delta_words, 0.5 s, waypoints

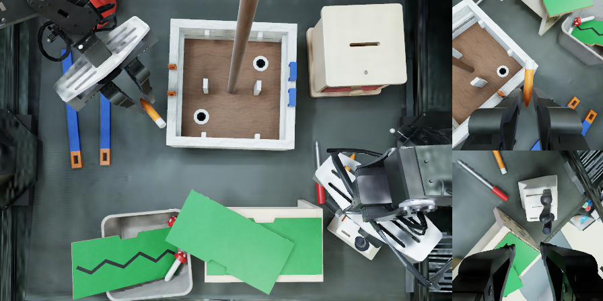R 199 482 -88, 17 93 -32, 67 -35 -65, 29. L -117 529 92, 32 86 -39, -72 -5 -70, 11. Camera 701, 3 100 3, 100 -3 0

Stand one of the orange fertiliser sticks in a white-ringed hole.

R left 49 up 32 away 28 tipaway 1 cw 16 tipleft 23 close 1 L right 79 up 101 near 37 tipnear 18 ccw 16 tipright 12 close 11
